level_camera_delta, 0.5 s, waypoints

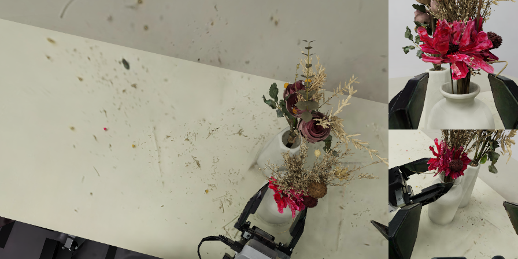R 218 650 46, -50 35 79, 78 -22 59, 82. L 136 694 118, 48 -33 81, 87 5 -49, 57. Camera 844, 0 95 31, 100 0 0

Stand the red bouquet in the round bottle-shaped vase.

R500500499500500500500 L484497475501520499501
